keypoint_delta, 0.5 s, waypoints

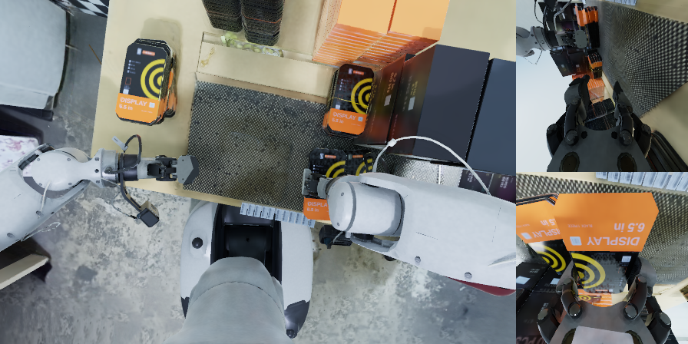R 161 632 -95, -2 100 1, -100 -2 7, 93. L -148 599 -57, 93 36 -3, -35 93 2, 39. Camera 717, 0 99 -11, 100 0 0

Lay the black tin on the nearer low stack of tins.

R546502497485498509521502492 L500500500499504500502495500
